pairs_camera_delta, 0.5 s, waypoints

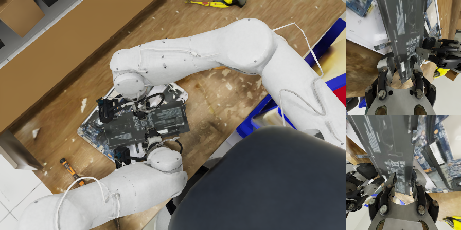R -100 -5 976, 6 44 89, -21 -87 45, 39. L -75 68 952, -26 -32 91, -9 -93 -35, 38. Camera 1002, 0 -21 -98

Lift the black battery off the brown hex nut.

R: position x=+26 y=+23 z=-10 rotation rx=-1.6 ry=+3.8 rz=+20.6 grip=-2 | L: position x=-1 y=+8 z=-9 rotation rx=+0.9 ry=+4.2 rz=+21.0 grip=-2
